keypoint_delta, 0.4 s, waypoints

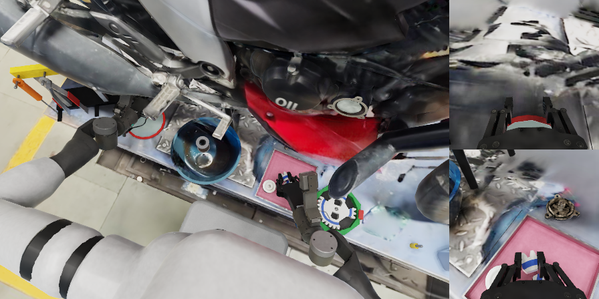R 189 848 182, -18 54 82, 98 4 18, 22. L -254 870 469, 30 59 75, 93 1 -38, 42. Camera 904, 0 95 30, 100 0 0

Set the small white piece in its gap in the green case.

R585483444513501501470500494 L500500500504500498496500502
